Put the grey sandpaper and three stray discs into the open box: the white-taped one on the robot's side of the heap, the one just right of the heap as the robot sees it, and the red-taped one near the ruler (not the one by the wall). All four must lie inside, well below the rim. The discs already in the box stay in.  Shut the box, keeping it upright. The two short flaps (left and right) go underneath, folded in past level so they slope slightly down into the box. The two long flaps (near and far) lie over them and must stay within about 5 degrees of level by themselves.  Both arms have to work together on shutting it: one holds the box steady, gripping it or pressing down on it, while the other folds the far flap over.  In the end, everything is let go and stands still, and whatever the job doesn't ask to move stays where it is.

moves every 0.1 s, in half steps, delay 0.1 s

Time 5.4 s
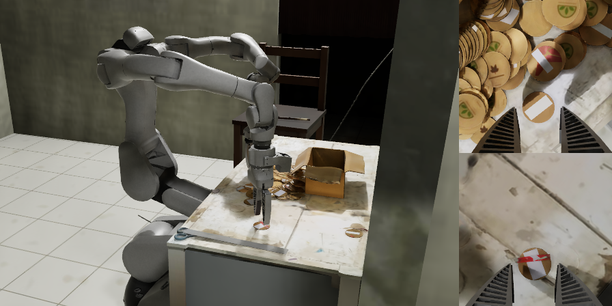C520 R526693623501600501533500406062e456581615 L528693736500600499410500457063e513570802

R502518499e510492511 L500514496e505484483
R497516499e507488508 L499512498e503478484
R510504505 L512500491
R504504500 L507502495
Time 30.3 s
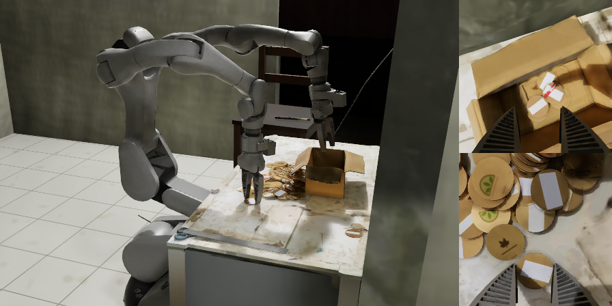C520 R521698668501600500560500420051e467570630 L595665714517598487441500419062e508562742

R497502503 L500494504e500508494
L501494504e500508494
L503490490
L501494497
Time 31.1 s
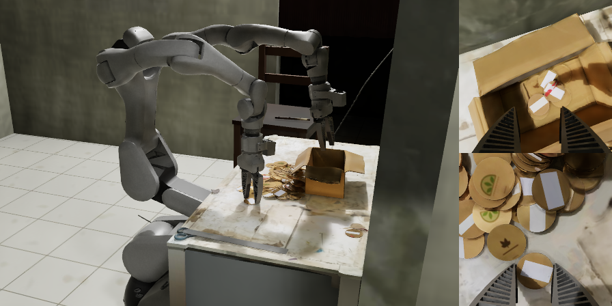C520 R520698668500600501560500420051e467570630 L594664715517598488441500419062e508563742

L501496497
L501496497
L502496499
L502496499
L501496497
L501496497
L502496499
L502498499
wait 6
R503480501499502498508 L499498539493512494495e510406596
R505460502501504497500 L498498575487524488495e508362672
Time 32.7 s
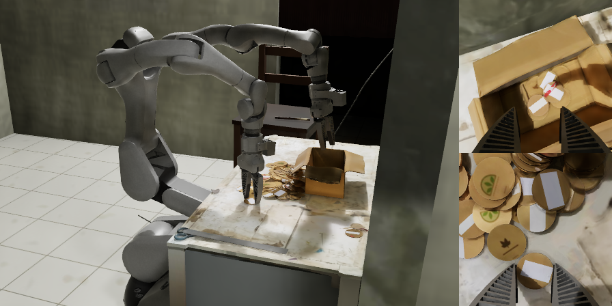C520 R520697668500600501559500420051e466569629 L595665716517598488440500420062e508560746

R522424507505510490500 L494488594479530484495e498366714
R535400513509516484500 L492484599474534482495e486404721
R552396519510520481500 L487484590470534481495e475448708
R564402523509520479500 L487486580471528485495
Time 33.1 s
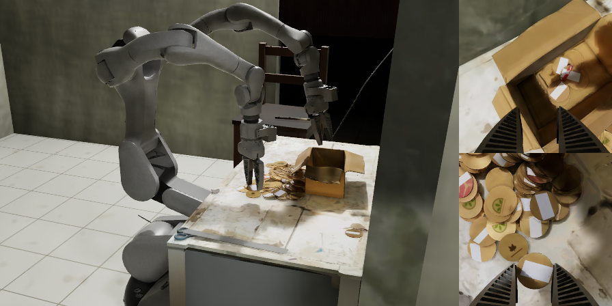C520 R524683671507600505552500415051e463562627 L595666735523594475425501434053e508543777

R580420532509520479500e492488496 L493494573473522484495
R589434539510520481500e507506506 L496500570475518484495
R592456541511520483500 L496510563470512483495e457568648
R598464545509518484500 L496518559468506482495e450592647
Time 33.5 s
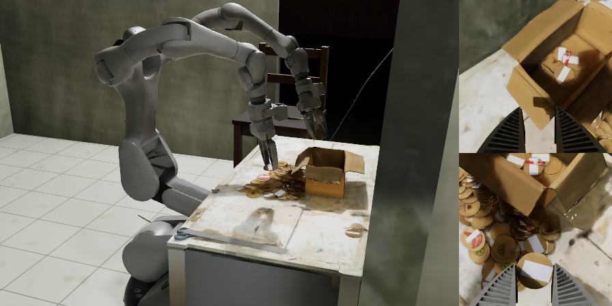C520 R540667678522597509539500408051e462559627 L594666752528585456414501448045e502546806

R602470550509518484500 L489542564465498485495
R603476554509518484500 L489548555464498483495
R601486554509518484500e535546538 L494560541466498483495
R602494556511516483500e537558542 L494576530466498483495
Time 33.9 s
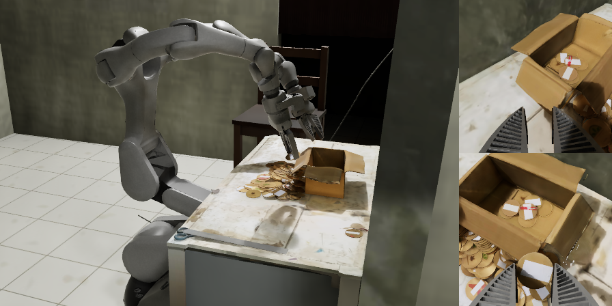C520 R561660688535593511526502404051e467562635 L593673763537568437413501450037e494564826

R593514551512518487500 L487576518474498488495e524582491
R595516550510518486500 L480578514487500494495
R583526546508514488500 L485558506490500497495
R571536542507510491500 L488548502493500498495
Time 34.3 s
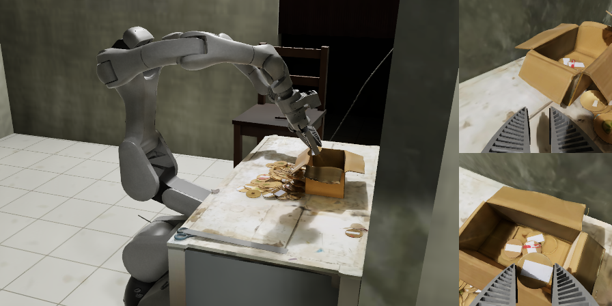C520 R582661697547588512514506401051e474572644 L593683766544553427414500449029e498579825

R554552531504508494500 L490536502493500498495
R541564523502506495500e512574545 L493528498495500498495
R526580512e506578534 L494524500497500499495
R511594502 L497516499496500500495
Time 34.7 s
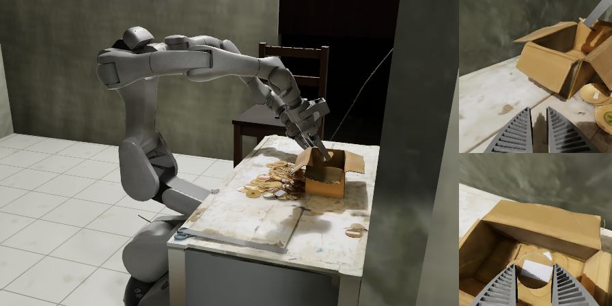C520 R593670702552585512510508401051e477584654 L592689766545548425414500449021e501586822

R505578502 L500508500497500499495
R504562500 L496508501500500500495
R504544500 L500502500500500500495
R503536501 L500502500500500500495e507498491
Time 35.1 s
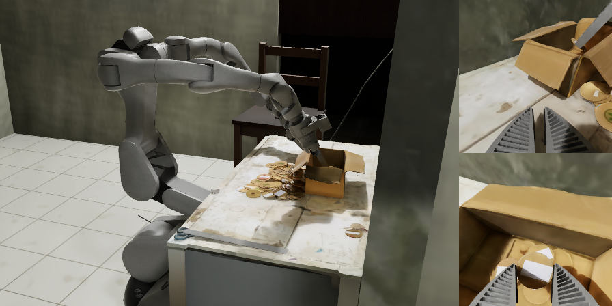C520 R595684702552585512509509401051e477594659 L592691766545547424414500449013e502588821

R502526499 L500500500500500500495e507498491
R500522500 L507488495499500498495
R499514498 L508490497499498498495
R499508498 L504496499
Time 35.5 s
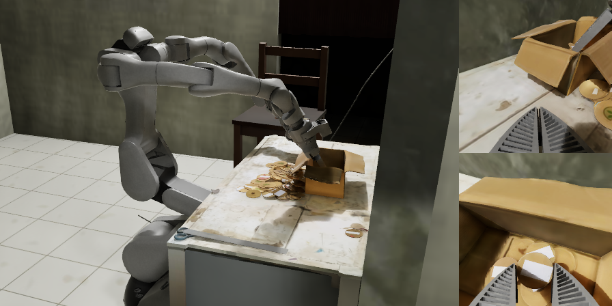C520 R595688702552585512509509401051e477597662 L591691766544548424414500450001e503588820

R499504498
R497504499
R497504497
R499504496
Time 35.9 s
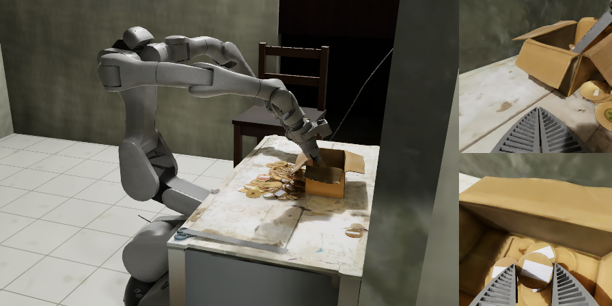C520 R595688703552585513509509401051e477598662 L592691766545547424414500449000e503588820

R500504496
R499504496
R497506497
R499504496
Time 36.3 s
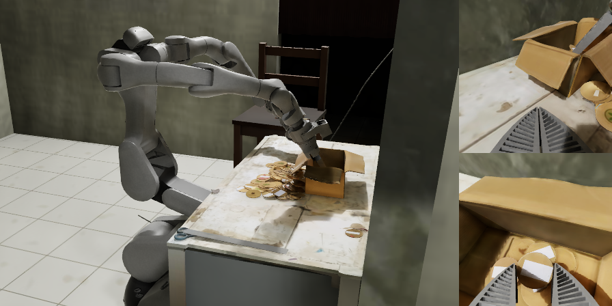C520 R595688703552585513509509401051e477598663 L592691766545547424414500449000e503588820

R499504496
R499504496
R499504496
R500504496
R499504496
R497504497
R499504496
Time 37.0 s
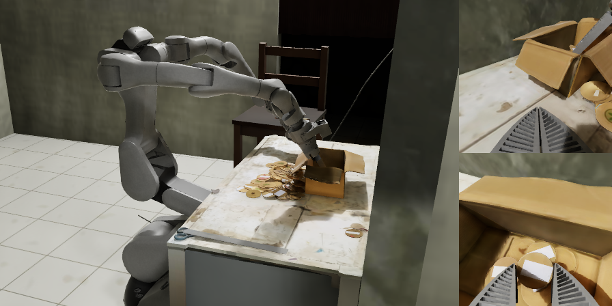C520 R595689703552585513509509401051e477598663 L592691766545547424414500449000e503588820

R502500495
R500500496
hold
hold
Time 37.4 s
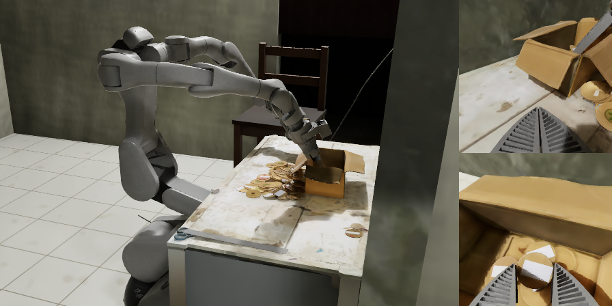C520 R595689702551585513509509401051e477598662 L592691766545547424414500449000e503588820

R503500497
hold
hold
R496504500
